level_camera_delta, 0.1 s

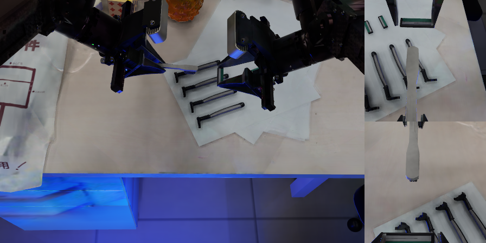R 105 549 364, -76 65 5, 6 0 100, 37. L -14 535 373, 77 64 -3, -5 1 -100, 10. Camera 697, 4 89 44, 100 -5 0

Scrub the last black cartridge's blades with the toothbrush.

R500500500500500500463 L510489499499502495490
